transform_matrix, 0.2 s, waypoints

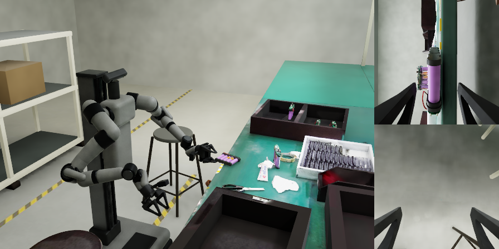R 432 -277 -65, 74 -11 -66, 5 -97 22, 89. L 523 197 7, 91 -42 -2, -2 0 -100, 53. Base. Camera 1044 -1501 844, -35 87 -34, 93 37 0
right matrix: 0.668 0.050 0.742 0.432 0.196 -0.974 -0.111 -0.277 0.718 0.220 -0.661 -0.065; gripper: 0.089
left matrix: -0.419 -0.019 0.908 0.523 -0.908 -0.001 -0.419 0.197 0.009 -1.000 -0.017 0.007; gripper: 0.053
base: 0.000 0.000 0.000

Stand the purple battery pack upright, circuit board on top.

right matrix: 0.668 0.050 0.742 0.432 0.196 -0.974 -0.111 -0.277 0.717 0.220 -0.661 -0.065
left matrix: -0.412 0.037 0.910 0.544 -0.911 0.010 -0.413 0.200 -0.024 -0.999 0.030 0.027; gripper: 0.050
base: 0.000 0.000 -0.001
